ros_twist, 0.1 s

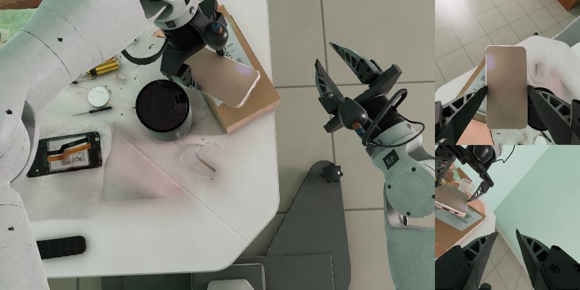R 437 -166 201, 88 43 -21, 45 -60 66, 42. L 446 26 135, -26 -29 -92, -84 54 7, 79. Camera 152 25 993, 18 -1 -98, -5 -100 0

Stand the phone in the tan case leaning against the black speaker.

right_twist: {linear: {x: -0.091, y: 0.194, z: -0.021}, angular: {x: -0.94, y: -0.54, z: 0.63}}
right_gripper: {position: 0.041}
left_twist: {linear: {x: -0.045, y: 0.062, z: 0.059}, angular: {x: 0.15, y: 0.39, z: 1.04}}
left_gripper: {position: 0.066}
